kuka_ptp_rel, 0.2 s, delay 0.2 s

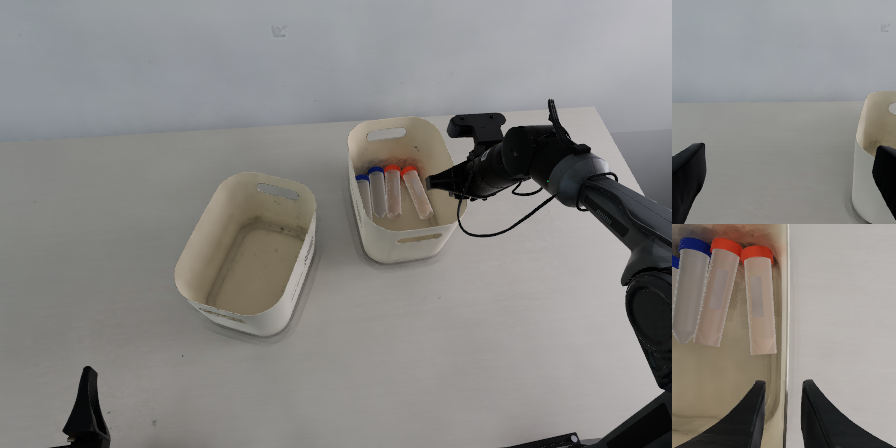R joints 0 104 -74 6 40 -1, 437 -288 142, 42 4 -90, -3 -100 -6, 22. L joints -2 3 -7 -2 14 6, 186 294 260, 99 -4 -12, -5 -100 -6, 99. Camera 46 -1 733, 51 -9 -85, -18 -98 0

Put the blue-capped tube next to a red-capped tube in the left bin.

R: PTP_REL {A1 -0.05, A2 -4.17, A3 -1.58, A4 -0.19, A5 6.17, A6 0.64}
R: GRIP(34.6)
